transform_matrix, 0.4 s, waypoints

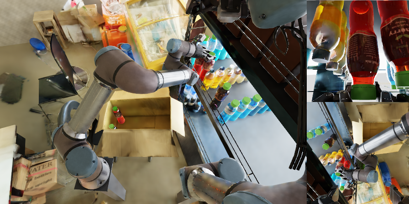R 334 -126 654, 50 -3 -86, 1 100 -2, 87. L 681 -312 245, 32 -86 -41, 94 33 3, 41. Camera -173 18 932, 57 1 -82, 6 -100 3
right matrix: -0.864 0.015 0.503 0.334 0.003 1.000 -0.025 -0.126 -0.503 -0.021 -0.864 0.654; gripper: 0.087
left matrix: -0.105 0.943 0.317 0.681 0.394 0.332 -0.857 -0.312 -0.913 0.035 -0.407 0.245; gripper: 0.041

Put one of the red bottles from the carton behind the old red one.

right matrix: -0.864 0.015 0.503 0.334 0.003 1.000 -0.025 -0.126 -0.503 -0.020 -0.864 0.654
left matrix: -0.195 0.876 0.440 0.750 0.430 0.480 -0.765 -0.395 -0.882 0.040 -0.470 0.236; gripper: 0.001
